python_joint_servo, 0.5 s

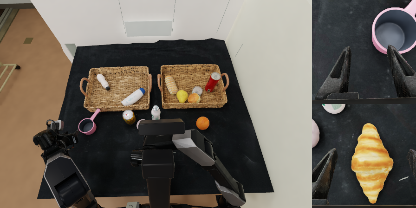R joints 77 125 -101 75 -71 107, 255 -31 94, 67 -25 -69, -34 -94 1, 94. L joints 44 67 -30 -16 -36 11, 308 428 100, 72 5 -70, 8 -100 1, 51. Camera 50 9 884, 45 -2 -89, -5 -100 -1
right.servo_j([1.352, 2.175, -1.768, 1.317, -1.241, 1.866])
right.gripper.move(0.094)
left.servo_j([0.766, 1.171, -0.530, -0.278, -0.624, 0.188])
left.gripper.move(0.051)

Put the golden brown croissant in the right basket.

right.servo_j([1.389, 2.195, -1.772, 1.328, -1.242, 1.884])
left.gripper.move(0.050)
